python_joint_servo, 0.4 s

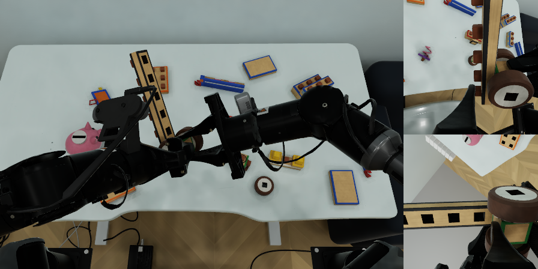R joints 33 82 -56 68 51 44, 197 24 352, -4 87 -49, -76 -34 -55, 31. L joints -67 64 -58 21 53 -78, 176 60 375, 49 -44 -75, -8 -88 47, 78. Camera -3 6 854, 40 -1 -92, 0 -100 1
right.servo_j([0.577, 1.427, -0.970, 1.185, 0.892, 0.775])
right.gripper.move(0.031)
left.servo_j([-1.166, 1.119, -1.011, 0.360, 0.922, -1.357])
left.gripper.move(0.078)

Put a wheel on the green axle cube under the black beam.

right.servo_j([0.559, 1.416, -0.967, 1.138, 0.882, 0.763])
right.gripper.move(0.000)
left.servo_j([-1.192, 1.096, -1.034, 0.364, 0.973, -1.370])
